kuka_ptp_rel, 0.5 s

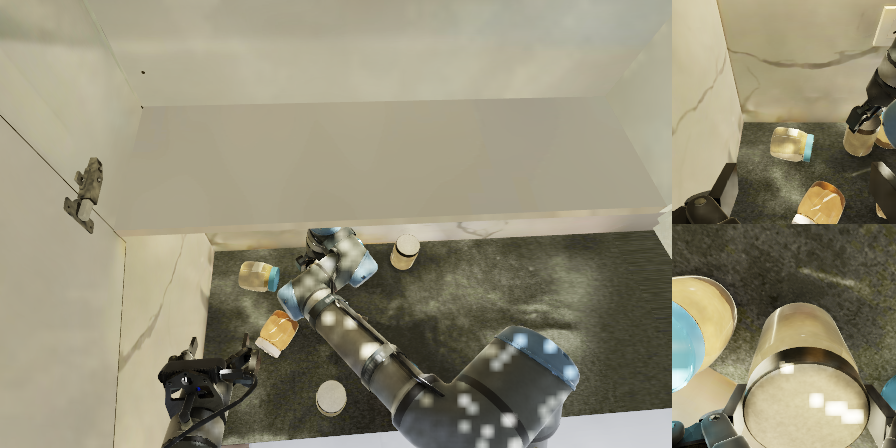R joints -55 -120 -85 -56 88 180, 661 18 127, 14 7 -99, -56 83 -2, 75. L joints -64 -35 -135 -45 69 14, 371 203 419, 84 1 -55, 1 -100 0, 87. Camera 194 27 1109, 51 -7 -86, -7 -100 3

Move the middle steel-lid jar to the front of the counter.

R: PTP_REL {A1 -5.67, A2 7.17, A3 -6.87, A4 -5.67, A5 6.15, A6 -52.08}
R: GRIP(56.6)
